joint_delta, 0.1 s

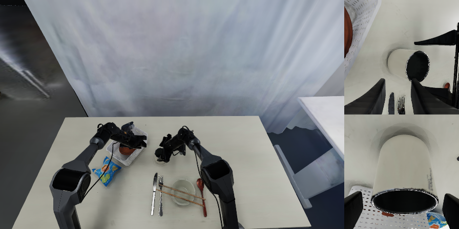R joints 23 127 -96 39 55 98, 411 -13 85, 5 55 -83, -99 11 1, 86. L joints -10 115 -89 -40 60 8, 417 87 151, 16 -56 -81, -7 -83 56, 26. Camera -68 -34 955, 66 -4 -75, -3 -100 3

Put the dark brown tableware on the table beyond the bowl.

R488459461466556551500 L507500495548505600499
